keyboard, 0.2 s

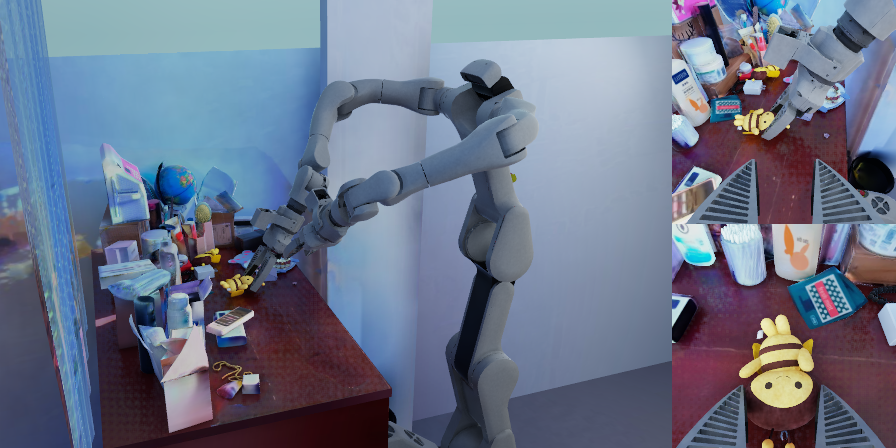R -244 819 1766, -52 82 -24, -41 1 91, 69. L -100 672 1621, -45 64 62, 84 6 54, 54. Camera 853, 0 34 94, 100 0 0

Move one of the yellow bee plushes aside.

R> a2 x6
